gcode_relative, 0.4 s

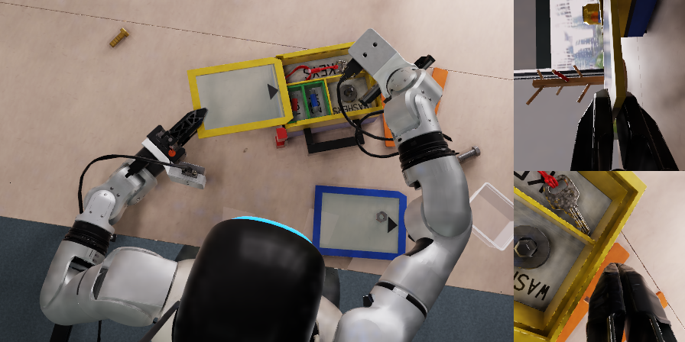R 427 -95 70, 47 21 -86, 82 -46 33, 0. L 267 167 77, 89 -46 -5, -3 4 -100, 4. Camera 56 7 920, 17 6 -98, 30 -95 0

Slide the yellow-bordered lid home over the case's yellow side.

T1 G91 G1 X0.5 Y-0.1 Z0.0 A0.0 B-0.1 C0.0 S0.0
T2 G91 G1 X16.8 Y-32.1 Z-3.0 A-1.3 B-0.5 C-0.3 S0.0
